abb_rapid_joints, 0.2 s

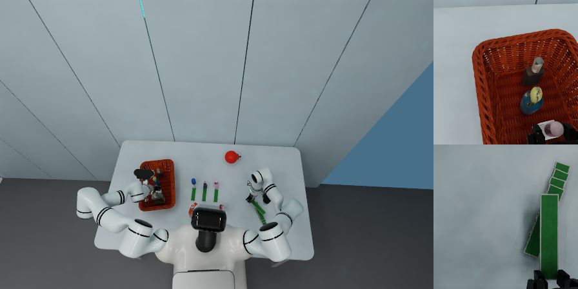R joints 37 100 -112 -70 44 85 165, 320 -238 45, -1 -1 -100, -67 74 0, 22. L joints -28 -60 150 105 -33 -43 -72, 356 317 107, 44 -1 -90, -3 -100 0, 35. Camera -183 -34 1470, 52 0 -85, 2 -100 1
T_ROB_R: MoveAbsJ [36.5,100.4,-111.6,-70.2,44.5,85.2,165.3], vmax, fine, tool0;
T_ROB_R: g_MoveTo 22.5;
T_ROB_L: MoveAbsJ [-28.3,-60.5,149.6,105.4,-32.8,-42.9,-72.4], vmax, fine, tool0;
T_ROB_L: g_MoveTo 35.1;

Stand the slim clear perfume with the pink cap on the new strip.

T_ROB_R: MoveAbsJ [40.5,100.1,-116.4,-71.2,47.2,85.3,149.8], vmax, fine, tool0;
T_ROB_R: g_MoveTo 18.4;
T_ROB_L: MoveAbsJ [-28.7,-62.8,150.1,102.6,-32.3,-41.9,-71.8], vmax, fine, tool0;
T_ROB_L: g_MoveTo 29.5;
